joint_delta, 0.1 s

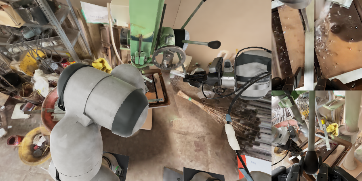R joints 58 -2 -56 -137 73 127 -106, 529 -100 294, 24 79 -57, 85 -45 -27, 32. L joints -16 25 -6 -148 -39 193 20, 471 182 32, 30 -1 -95, -4 -100 0, 37. Camera 98 120 916, 44 8 -90, 17 -98 0

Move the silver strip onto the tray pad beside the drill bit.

R487431516497359496674468 L500500500500500500500499
